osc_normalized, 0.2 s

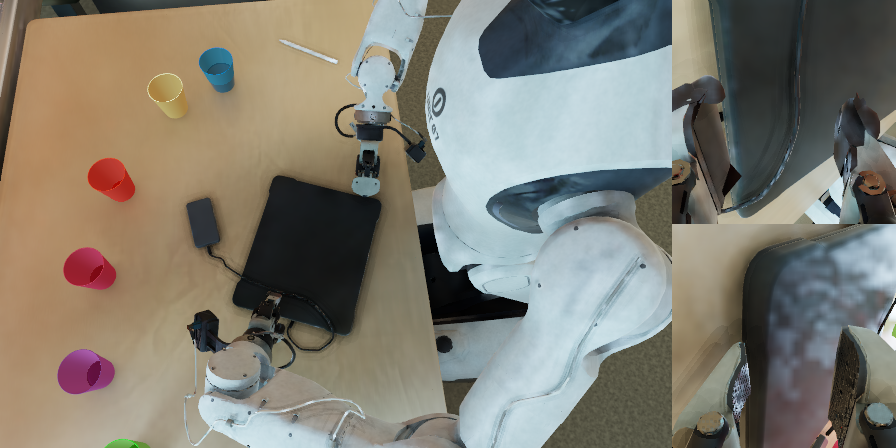R 184 -95 34, 14 81 -57, 10 56 82, 41. L 397 154 63, -17 -61 -77, -21 -74 63, 50. Camera 291 335 993, -3 -35 -94, -100 10 0

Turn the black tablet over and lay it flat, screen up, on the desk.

[-0.015, -0.019, 0.005, -0.019, -0.002, -0.002, 0.34, -0.156, 0.031, 0.044, 0.064, -0.014, -0.041, 0.06]
